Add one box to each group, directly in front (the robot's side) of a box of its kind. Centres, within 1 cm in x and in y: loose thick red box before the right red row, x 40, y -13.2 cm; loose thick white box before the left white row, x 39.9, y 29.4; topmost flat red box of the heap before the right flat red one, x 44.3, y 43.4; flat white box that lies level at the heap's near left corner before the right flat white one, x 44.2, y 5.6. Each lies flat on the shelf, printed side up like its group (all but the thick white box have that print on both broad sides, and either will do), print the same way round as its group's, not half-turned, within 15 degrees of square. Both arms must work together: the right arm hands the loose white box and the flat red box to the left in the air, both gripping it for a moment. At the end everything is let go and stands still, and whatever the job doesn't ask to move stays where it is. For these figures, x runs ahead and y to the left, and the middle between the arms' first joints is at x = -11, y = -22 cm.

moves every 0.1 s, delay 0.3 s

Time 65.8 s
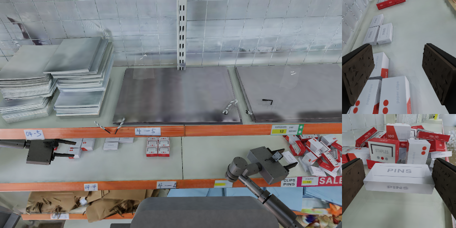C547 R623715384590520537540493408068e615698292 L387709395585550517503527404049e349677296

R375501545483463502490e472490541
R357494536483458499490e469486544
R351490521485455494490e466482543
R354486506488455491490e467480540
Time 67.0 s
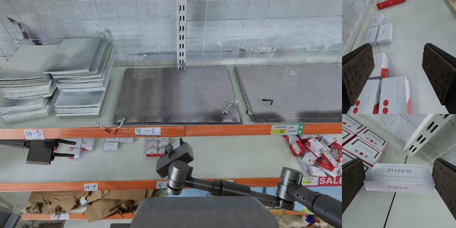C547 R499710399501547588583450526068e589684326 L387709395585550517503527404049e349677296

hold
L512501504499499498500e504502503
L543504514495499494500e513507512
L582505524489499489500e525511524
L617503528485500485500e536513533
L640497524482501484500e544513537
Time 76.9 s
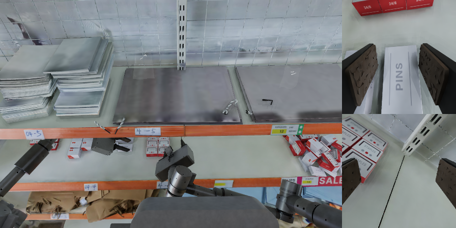C547 R499705393501546589583450525078e587688317 L443723408570570514499520402041e357673315

L500500507
L500499506
L500494502500501497500
L500489498500502495500
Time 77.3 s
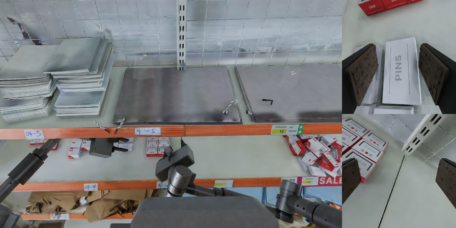C547 R499705393501546589583450525078e587688317 L442724410570569520500528404041e355675309

L497488497500501495500
L495487498500500495500
L494487498500500494500
L493488498500499494500
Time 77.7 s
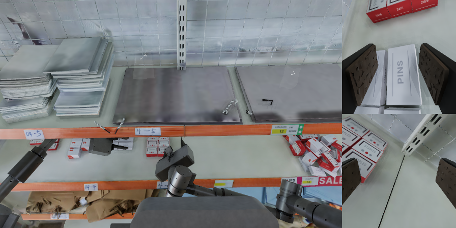C547 R499705393501546589583450525078e587688317 L442719410574564519500529404041e355675309

L494489498500499495500
L495489498500500495537
L495488498499500494537
L494488498499500494519
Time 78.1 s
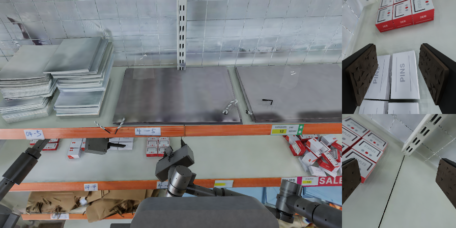C547 R499705393501546589583450525078e587688317 L440714409579557520503529404041e354675307

L494488498500500495500
L496492499500500497500
L499498500
hold
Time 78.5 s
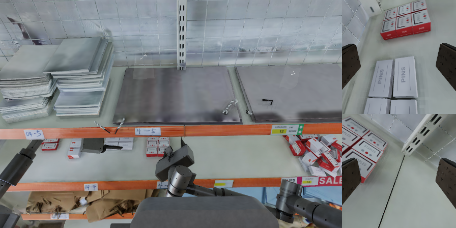C547 R499705393501546589583450525078e587688317 L437709408584551519505528404078e353676306

hold
hold
hold
hold
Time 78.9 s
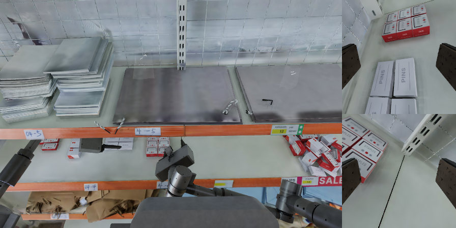C547 R499705393501546589583450525078e587688317 L437708408585550519506527404078e353676305

hold
hold
hold
hold
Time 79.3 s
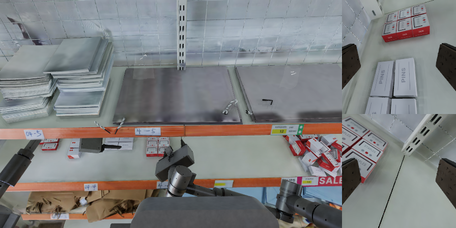C547 R499705393501546589583450525078e587688317 L437708408585550519506527404078e353676305

hold
hold
hold
hold
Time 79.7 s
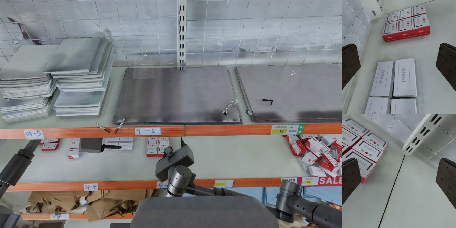C547 R499705393501546589583450525078e587688317 L437708408585550519506527404078e353676305

done
